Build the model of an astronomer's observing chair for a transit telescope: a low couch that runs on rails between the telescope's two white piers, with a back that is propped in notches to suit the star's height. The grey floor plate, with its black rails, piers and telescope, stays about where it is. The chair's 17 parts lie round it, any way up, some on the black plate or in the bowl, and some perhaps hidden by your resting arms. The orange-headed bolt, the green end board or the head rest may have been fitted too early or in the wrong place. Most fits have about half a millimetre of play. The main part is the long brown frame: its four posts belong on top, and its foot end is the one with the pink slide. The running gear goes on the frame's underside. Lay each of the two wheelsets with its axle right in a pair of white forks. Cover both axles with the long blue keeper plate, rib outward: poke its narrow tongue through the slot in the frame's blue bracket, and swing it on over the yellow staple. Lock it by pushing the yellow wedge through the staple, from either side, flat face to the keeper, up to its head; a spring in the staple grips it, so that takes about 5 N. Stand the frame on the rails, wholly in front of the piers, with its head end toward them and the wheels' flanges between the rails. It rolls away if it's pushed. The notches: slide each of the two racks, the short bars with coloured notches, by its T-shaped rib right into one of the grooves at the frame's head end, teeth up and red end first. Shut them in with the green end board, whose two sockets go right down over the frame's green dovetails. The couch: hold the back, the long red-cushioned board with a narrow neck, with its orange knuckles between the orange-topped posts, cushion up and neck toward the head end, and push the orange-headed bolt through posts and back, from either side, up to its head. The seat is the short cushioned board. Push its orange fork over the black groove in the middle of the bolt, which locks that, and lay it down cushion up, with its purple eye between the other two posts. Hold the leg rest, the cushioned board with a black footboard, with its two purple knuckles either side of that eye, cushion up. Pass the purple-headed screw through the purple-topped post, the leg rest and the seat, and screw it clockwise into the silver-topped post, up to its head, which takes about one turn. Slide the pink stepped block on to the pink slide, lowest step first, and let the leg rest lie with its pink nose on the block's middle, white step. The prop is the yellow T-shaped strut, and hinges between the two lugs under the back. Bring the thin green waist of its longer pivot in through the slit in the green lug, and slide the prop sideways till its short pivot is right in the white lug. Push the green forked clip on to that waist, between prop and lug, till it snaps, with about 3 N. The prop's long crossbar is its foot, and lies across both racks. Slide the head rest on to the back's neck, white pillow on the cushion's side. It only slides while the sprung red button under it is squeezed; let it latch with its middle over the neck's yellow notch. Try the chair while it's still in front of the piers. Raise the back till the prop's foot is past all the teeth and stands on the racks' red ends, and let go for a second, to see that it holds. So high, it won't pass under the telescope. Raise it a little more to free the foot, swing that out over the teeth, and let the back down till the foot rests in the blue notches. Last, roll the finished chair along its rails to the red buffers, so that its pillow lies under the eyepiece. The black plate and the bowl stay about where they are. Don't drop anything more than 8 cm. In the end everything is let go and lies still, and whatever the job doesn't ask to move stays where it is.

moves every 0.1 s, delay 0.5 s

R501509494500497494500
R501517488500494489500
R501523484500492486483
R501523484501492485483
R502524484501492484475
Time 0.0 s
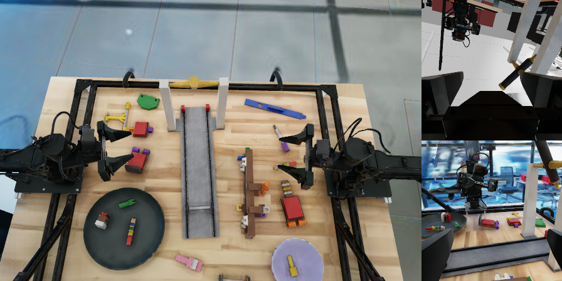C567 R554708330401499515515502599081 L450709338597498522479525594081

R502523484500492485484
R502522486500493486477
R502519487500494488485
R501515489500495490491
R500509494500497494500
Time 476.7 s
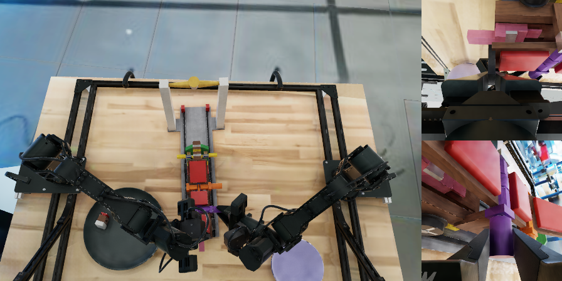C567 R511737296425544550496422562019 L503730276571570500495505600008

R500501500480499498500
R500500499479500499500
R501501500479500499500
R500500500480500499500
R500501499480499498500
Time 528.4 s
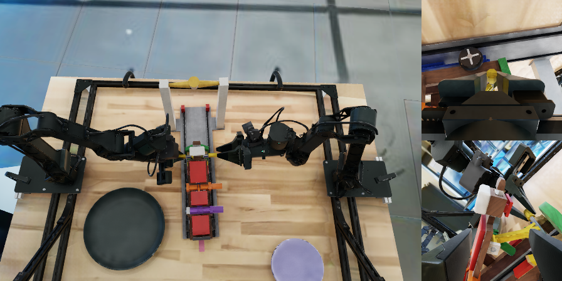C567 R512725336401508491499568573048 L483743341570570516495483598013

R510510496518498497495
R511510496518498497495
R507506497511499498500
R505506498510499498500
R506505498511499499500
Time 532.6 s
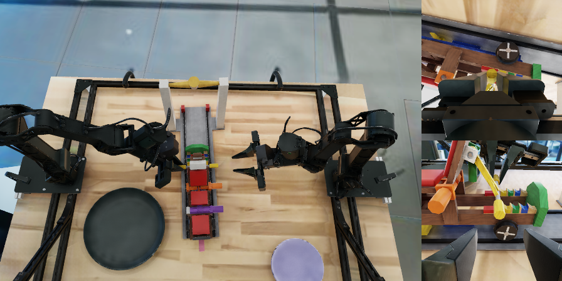C567 R524737331404526495495500600040 L484741330571568484495528596013

hold
hold
hold
hold
hold
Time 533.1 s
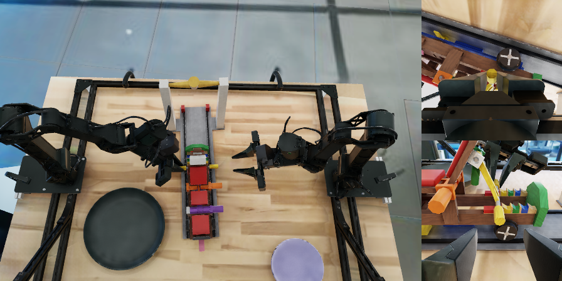C567 R524737331404526495495500600040 L484743330571567478495536593013

L500500500500500500520
L500499500499500500520
L500500499499500500516
hold
hold
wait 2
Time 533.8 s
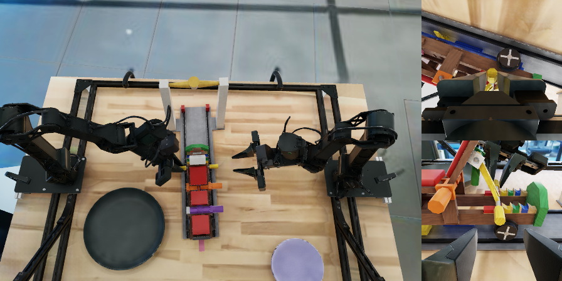C567 R524737331404526495495500600040 L484743330571566478495536593029

hold
hold
hold
hold
hold
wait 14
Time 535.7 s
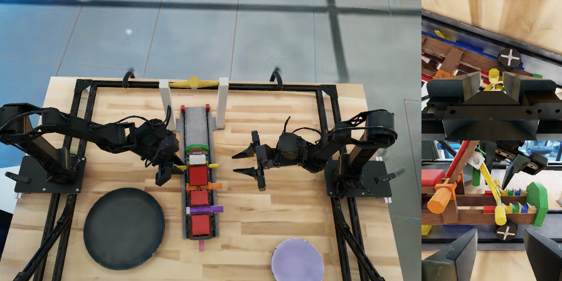C567 R524737331404526495495500600040 L484743330572566478495537593031

hold
hold
hold
hold
hold
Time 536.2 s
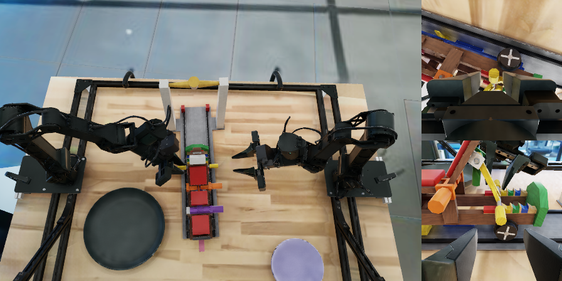C567 R524737331404526495495500600040 L484743330572566478495537593031

L499500501503500500500
L499501503505500499500
L500500503503500499470
L500500501501500500469
L500499500500500500482
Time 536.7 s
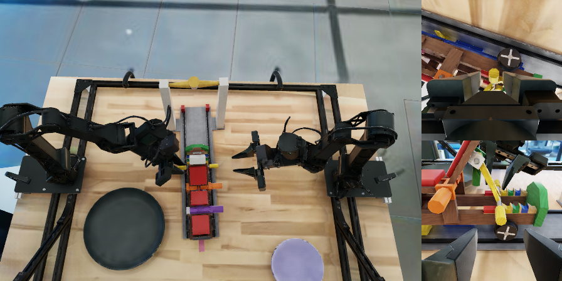C567 R524737331404526495495500600040 L484743330572566478495537593031

L500500500500500500489
L500500500500500500489
L499500500500500500489
hold
hold
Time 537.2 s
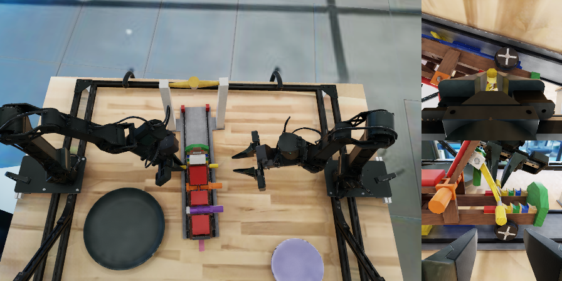C567 R524737331404526495495500600040 L484743330572567480495533594013

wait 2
L500498499502500500490
L500495499503499500490
L501493499507499500490
L501492502510499500490
L500494507513500501490
L500497511514500501490
L500498510512500501490
L500498508512500501490
L500498508511500501490
